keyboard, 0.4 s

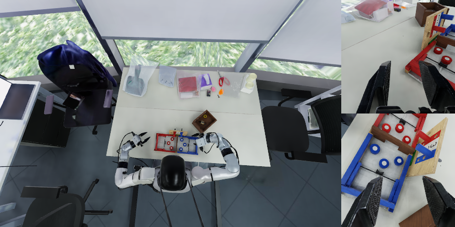R 173 990 147, -70 71 5, -27 -32 91, 51. L -153 1027 184, 79 23 57, 59 -1 -81, 37. Camera 1122, 1 95 32, 100 -1 0

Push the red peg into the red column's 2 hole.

R> d30 f5 k5 e13 j8
